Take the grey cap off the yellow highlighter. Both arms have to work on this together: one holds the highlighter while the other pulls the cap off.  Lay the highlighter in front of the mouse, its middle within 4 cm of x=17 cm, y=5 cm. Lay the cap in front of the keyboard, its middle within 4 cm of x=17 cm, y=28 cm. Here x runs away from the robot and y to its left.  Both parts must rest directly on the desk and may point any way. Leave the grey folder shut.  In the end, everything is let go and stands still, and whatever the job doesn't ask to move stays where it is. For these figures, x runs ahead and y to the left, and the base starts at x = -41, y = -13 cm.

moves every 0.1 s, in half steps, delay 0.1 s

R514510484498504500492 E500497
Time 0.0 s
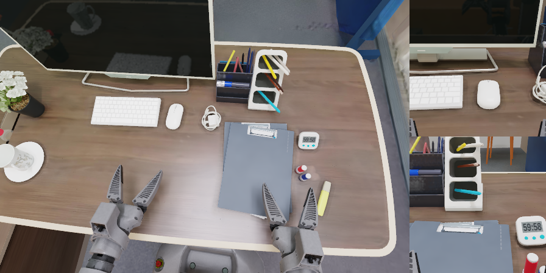C571 R552661266509543590599502489119e524642111 L443659280511541590599501487119e412641125 E500539

R529522470496510500492
R554544443490518501478
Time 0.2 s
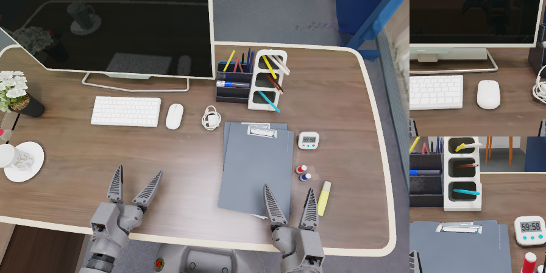C571 R554662265510544589599502488113e524642110 L443659280511541590599501487119e412641125 E500539

R568556427488522501484
R577564416486526502474
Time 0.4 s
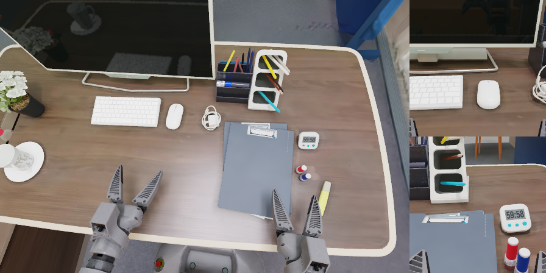C571 R560666259516546587598502481096e523643108 L443659280511541590599501487119e412641125 E500539

R576568412486528502483
R571564417488526501477
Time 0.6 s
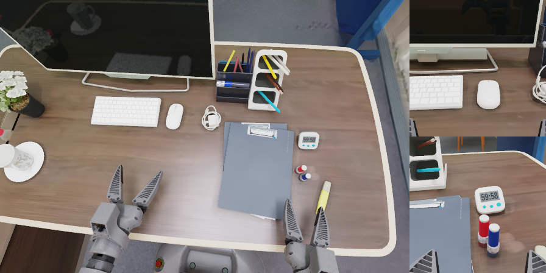C571 R567671252523550583596501472078e521644104 L443659280511541590599501487119e412641125 E500539

R565560424488522503488
R549546442490516503487
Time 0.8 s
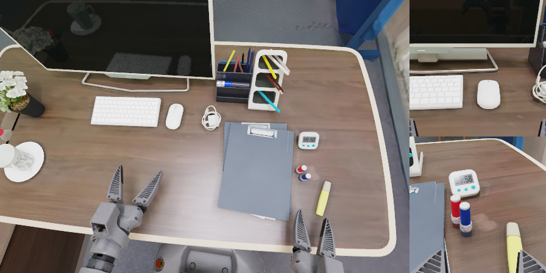C571 R574677244530553579593501464063e519645102 L443659280511541590599501487119e412641125 E500539

R535532458492512501495
R517518476496506500500
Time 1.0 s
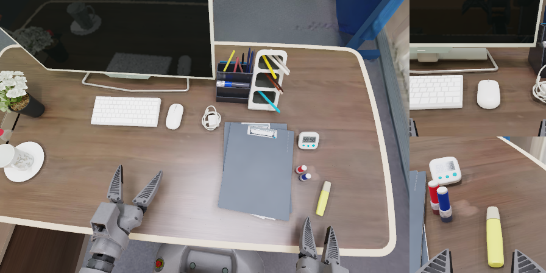C571 R579680239533556576591501460055e518646100 L443659280511541590599501487119e412641125 E500539

R509510489
R503506494
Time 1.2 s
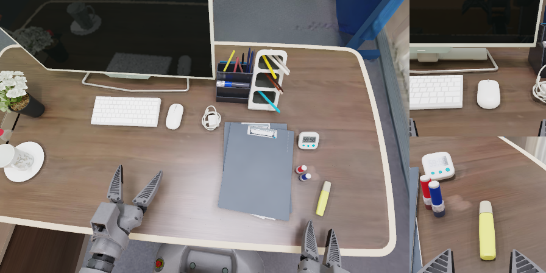C571 R580682237534556575591501458053e517646100 L443659280511541590599501487119e412641125 E500539

R503504496
R503504496
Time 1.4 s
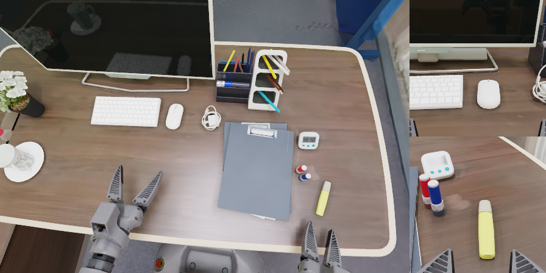C571 R580682237534556575591501458053e517646100 L443659280511541590599501487119e412641125 E500539

R503502496
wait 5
R507506511
R513512523
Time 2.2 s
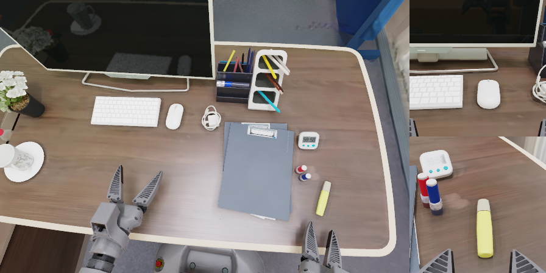C571 R580683237534557575591500458053e517646100 L443659280511541590599501487119e412641125 E500539

R521514544502498500495
R529514559502496500496
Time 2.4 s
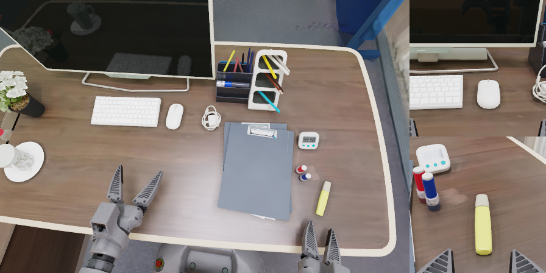C571 R582686239534558574591500458053e518645101 L443659280511541590599501487119e412641125 E500539

R534516564502496500494
R530514567
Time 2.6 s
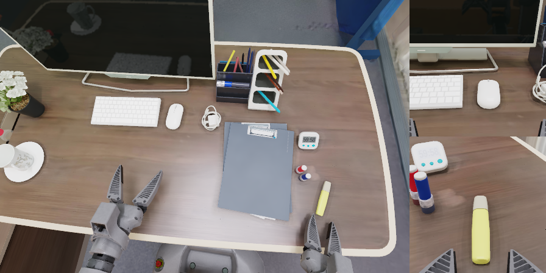C571 R585689243534558574591500459048e521644105 L443659280511541590599501487119e412641125 E500539

R523514556504498500493
R516514546504498500495
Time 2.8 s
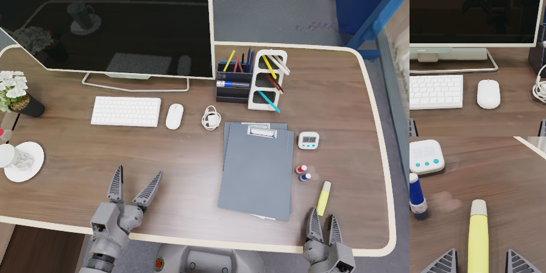C571 R588692248533558574591499459045e524642110 L443659280511541590599501487119e412641125 E500539

R510508531504498502495
R505502524
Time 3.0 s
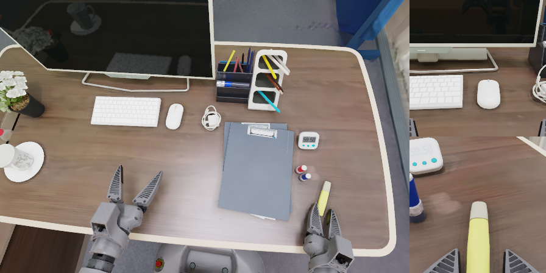C571 R589694252533558575592499460040e525641112 L443659280511541590599501487119e412641125 E500539

R502498516
R499498512
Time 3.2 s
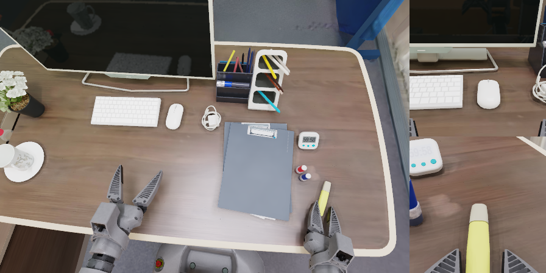C571 R590694253533557575592500460039e526641113 L443659280511541590599501487119e412641125 E500539

R500500500500500500500
R500500500
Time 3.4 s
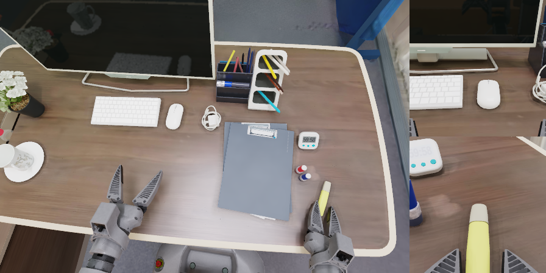C571 R590694253533557575592500460038e526641113 L443659280511541590599501487119e412641125 E500539

hold
hold
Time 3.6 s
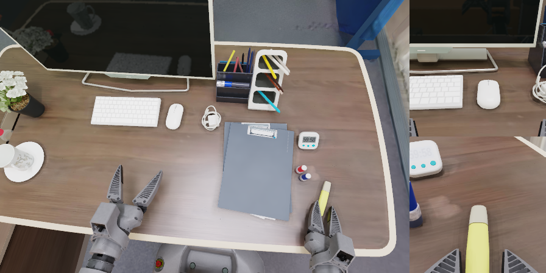C571 R590694253533557575592500460038e526641113 L443659280511541590599501487119e412641125 E500539

hold
hold
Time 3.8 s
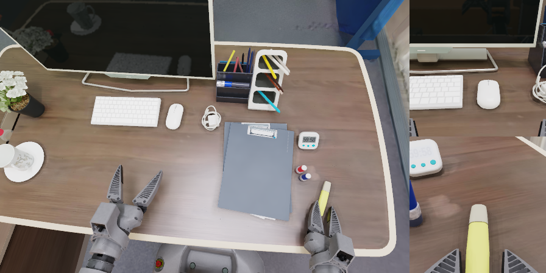C571 R590694253533557575592500460038e526641113 L443659280511541590599501487119e412641125 E500539

R500500502500500500490
R500502502500500500490
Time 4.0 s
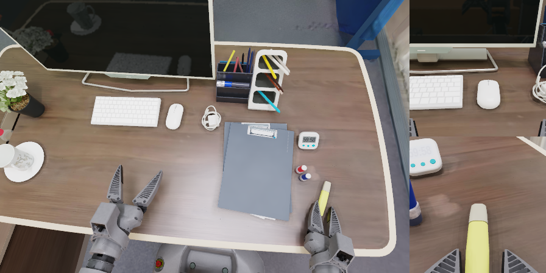C571 R590694253533557575592500460038e526641113 L443659280511541590599501487119e412641125 E500539

R500502502500500500476
R500502500500500500481
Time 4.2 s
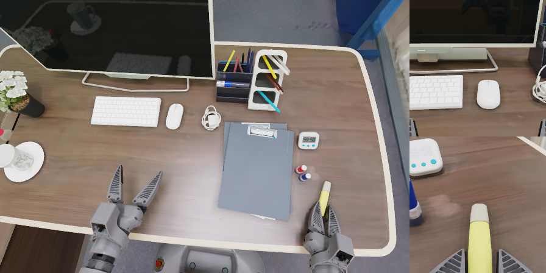C571 R590694253533557575592500460026e526641113 L443659280511541590599501487119e412641125 E500539

R500502500500500500486
R500502500500500500486
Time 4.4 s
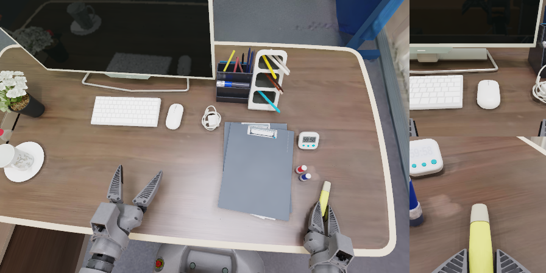C571 R590694253533557575592500460024e526641113 L443659280511541590599501487119e412641125 E500539

R500502500500500500486
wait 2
R500488498
R500474496502500500490
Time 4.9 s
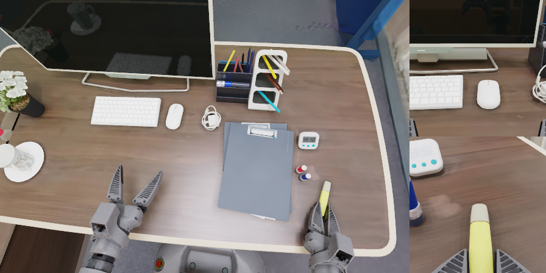C571 R590694253533557575592500460024e526641113 L443659280511541590599501487119e412641125 E500539

R495442495508498497490
R489422491510496497490
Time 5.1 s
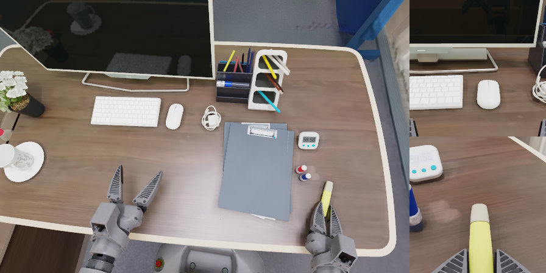C571 R591690253533556576592500460024e526641112 L443659280511541590599501487119e412641125 E500539

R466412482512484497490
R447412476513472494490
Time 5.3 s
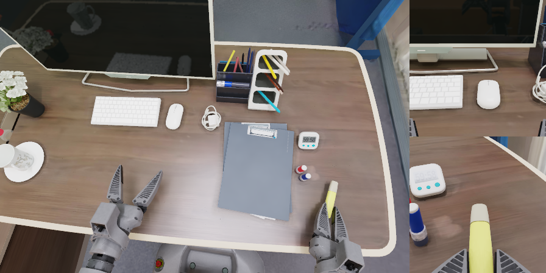C571 R590684252533553578592500461024e526642110 L443659280511541590599501487119e412641125 E500539

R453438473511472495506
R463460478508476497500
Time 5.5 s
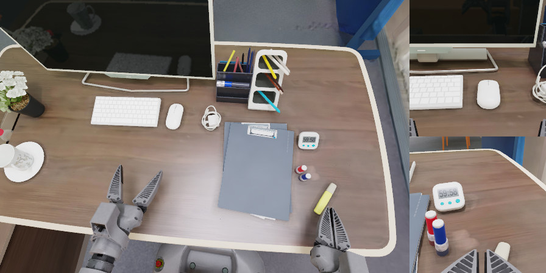C571 R584673250526547584596500471006e528645104 L443659280511541590599501487119e412641125 E500539

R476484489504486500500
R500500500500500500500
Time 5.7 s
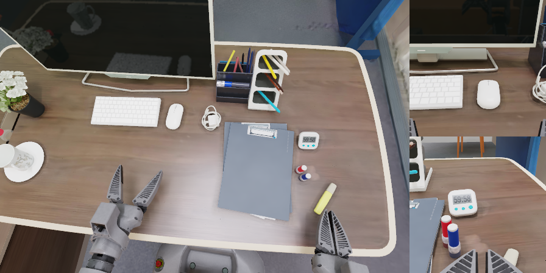C571 R582670248520545587597499478007e531647100 L443659280511541590599501487119e412641125 E500539

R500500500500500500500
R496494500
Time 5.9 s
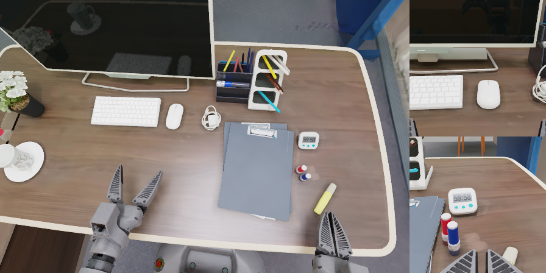C571 R582670247521546587597499477008e531647099 L443659280511541590599501487119e412641125 E500539

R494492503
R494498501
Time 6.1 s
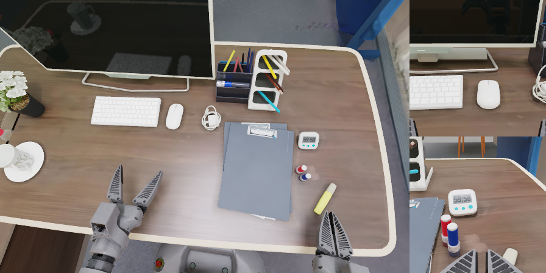C571 R582670248520545587597499478008e532647099 L443659280511541590599501487119e412641125 E500539

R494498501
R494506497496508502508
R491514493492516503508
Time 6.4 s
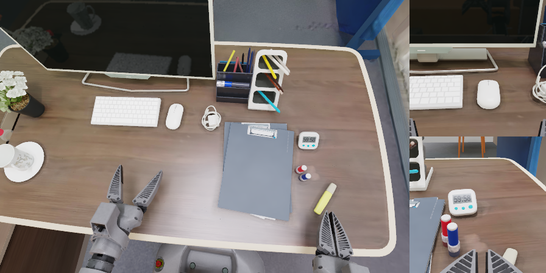C571 R582670247521545587597499478008e532647099 L443659280511541590599501487119e412641125 E500539

R487526490487530506522
R486532486485540510519
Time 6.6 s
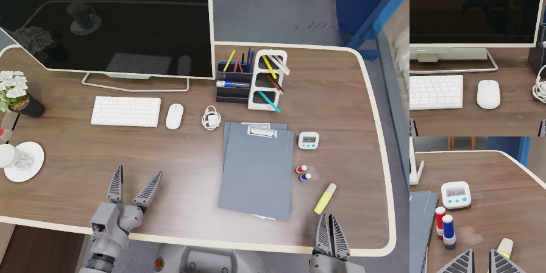C571 R583673245528549582595498469018e526646101 L443659280511541590599501487119e412641125 E500539

R475536489486540514525
R475534489486538514517
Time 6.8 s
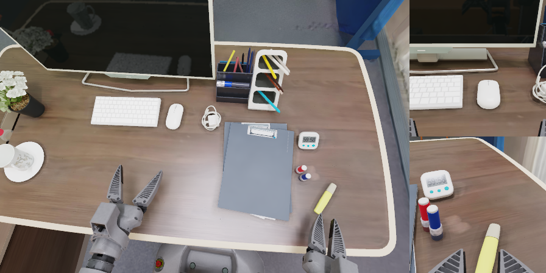C571 R583675244536553577591499458031e519644105 L443659280511541590599501487119e412641125 E500539

R481524492489528511515
R480514500493518509508e481476526
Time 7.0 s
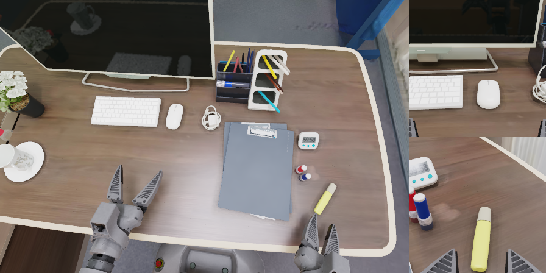C571 R581680242545560567583500444047e509638110 L443659280511541590599501487119e412641125 E500539

R492504501497510504505e501494512
R499494506
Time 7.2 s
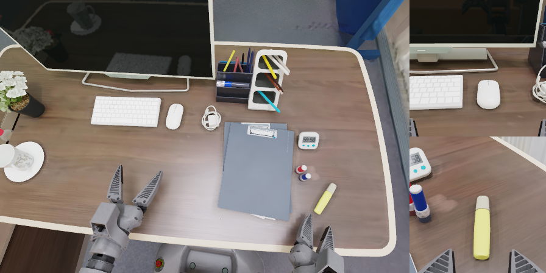C571 R579682241547563563580501440052e507636113 L443659280511541590599501487119e412641125 E500539

R499492508
R497494506
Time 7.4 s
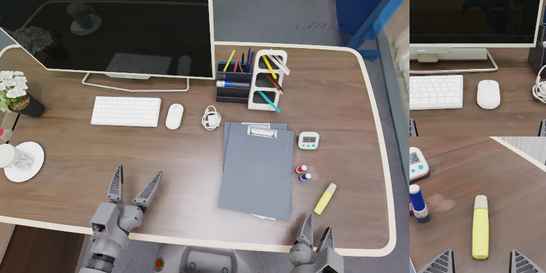C571 R580682241547563561579500439053e508636113 L443659280511541590599501487119e412641125 E500539

R497494506
R499494506
R499494506
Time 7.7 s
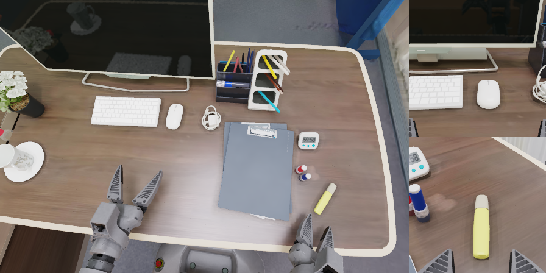C571 R579682241547563562579500439053e508636113 L443659280511541590599501487119e412641125 E500539

R498496504
hold
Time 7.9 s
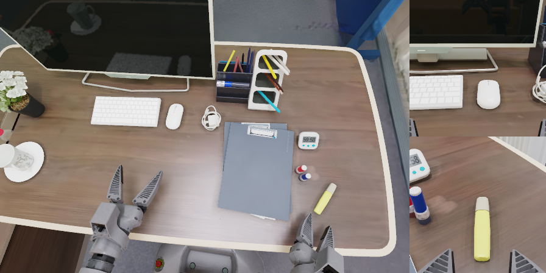C571 R579682241547563562579501439053e508636113 L443659280511541590599501487119e412641125 E500539

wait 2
R507504509
R515510520
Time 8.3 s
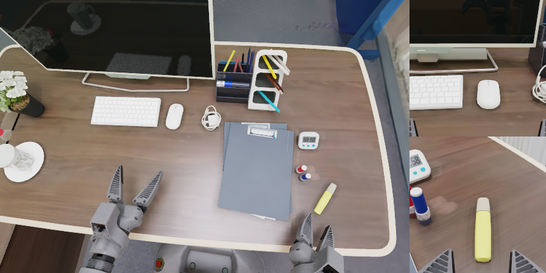C571 R579682242547563562579501439053e508636114 L443659280511541590599501487119e412641125 E500539

R528516535500500500496
R538522546e550496532
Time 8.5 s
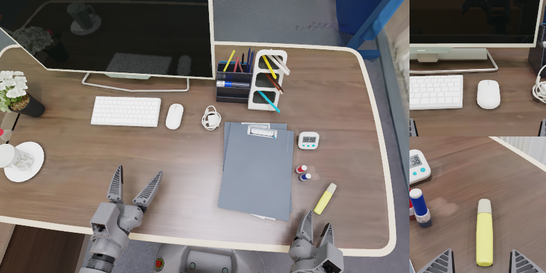C571 R580682243547563562579500439053e509635115 L443659280511541590599501487119e412641125 E500539

R540524548502500500493e556494534
R549524542
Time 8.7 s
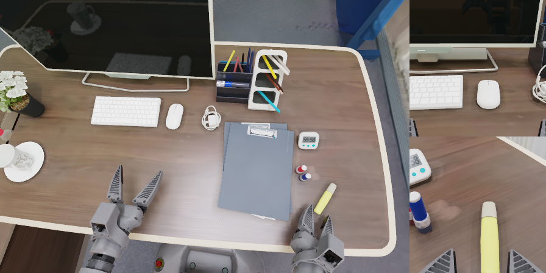C571 R583686249546563562580501440048e514634119 L443659280511541590599501487119e412641125 E500539

R534528532500500498493
R521530522
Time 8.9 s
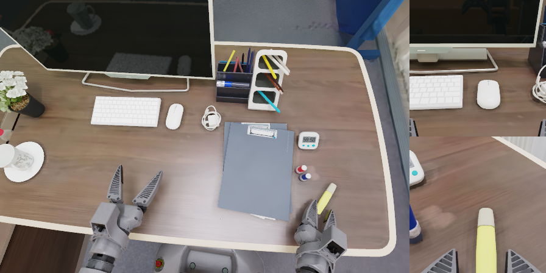C571 R587689253547562562580500440044e518633122 L443659280511541590599501487119e412641125 E500539

R513524510
R509518505
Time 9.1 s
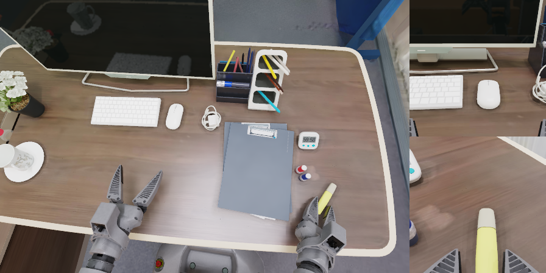C571 R589691255547562562580500440040e520632123 L443659280511541590599501487119e412641125 E500539

R506510501
R504508500e514506496
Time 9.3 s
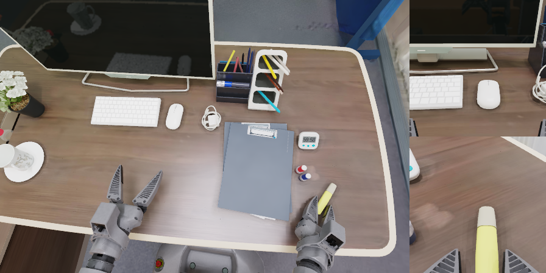C571 R589693255547562562580500440040e520632124 L443659280511541590599501487119e412641125 E500539

R504504500e514506496
R508502497
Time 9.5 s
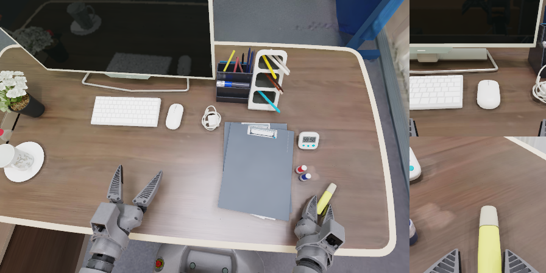C571 R589693256547562563580501440040e521632124 L443659280511541590599501487119e412641125 E500539

R505504495
R502504496
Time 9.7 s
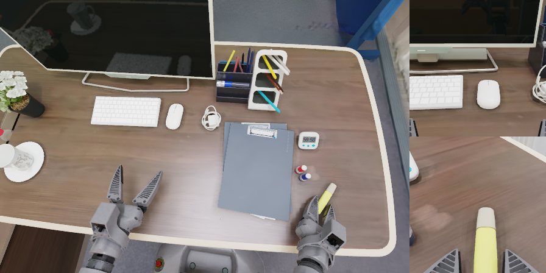C571 R589693256547562563580501439040e522633124 L443659280511541590599501487119e412641125 E500539

R500504496
R500504498
R500504498
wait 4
R500504500500500500494
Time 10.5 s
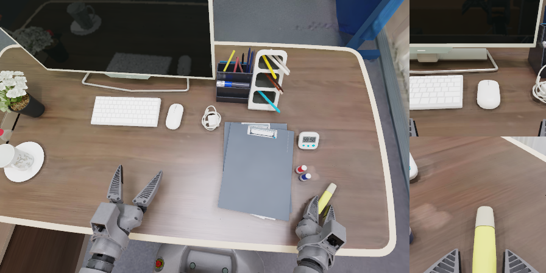C571 R590693256547562563580501439040e522633123 L443659280511541590599501487119e412641125 E500539

R502506498500500500494
R502506498
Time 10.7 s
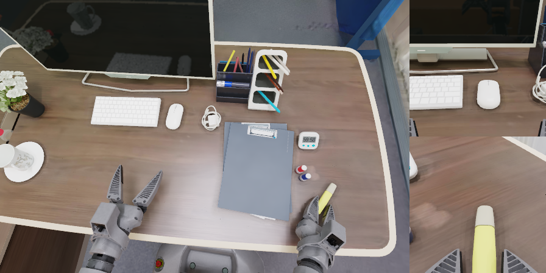C571 R590694255547562562580500439036e522633123 L443659280511541590599501487119e412641125 E500539

R502506500
R500506502
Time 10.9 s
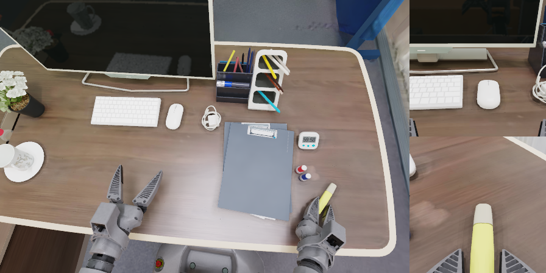C571 R590694255547562562580500439034e522633123 L443659280511541590599501487119e412641125 E500539

R500506502
R500508500
